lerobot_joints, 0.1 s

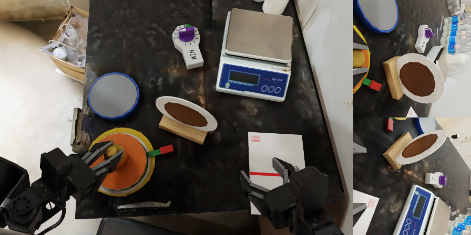R joints 36 -17 -13 -159 2 59 42, 304 -196 123, 66 48 -58, 59 -81 0, 70. L joints 90 119 17 -140 46 -27 64, 269 127 91, 79 -42 -45, -48 -88 -1, 26. Camera 155 -53 719, 35 9 -93, 25 -97 0
{"right_j1.pos": 35.5, "right_j2.pos": -16.5, "right_j3.pos": -12.6, "right_j4.pos": -159.0, "right_j5.pos": 1.8, "right_j6.pos": 59.3, "right_j7.pos": 41.7, "right_grip.pos": 65, "left_j1.pos": 89.7, "left_j2.pos": 118.5, "left_j3.pos": 16.9, "left_j4.pos": -140.4, "left_j5.pos": 46.1, "left_j6.pos": -26.7, "left_j7.pos": 64.2, "left_grip.pos": 24}

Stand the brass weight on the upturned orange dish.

{"right_j1.pos": 35.5, "right_j2.pos": -16.5, "right_j3.pos": -12.6, "right_j4.pos": -159.0, "right_j5.pos": 1.8, "right_j6.pos": 59.3, "right_j7.pos": 41.7, "right_grip.pos": 65, "left_j1.pos": 90.7, "left_j2.pos": 119.0, "left_j3.pos": 17.1, "left_j4.pos": -140.6, "left_j5.pos": 45.8, "left_j6.pos": -26.5, "left_j7.pos": 65.1, "left_grip.pos": 56}
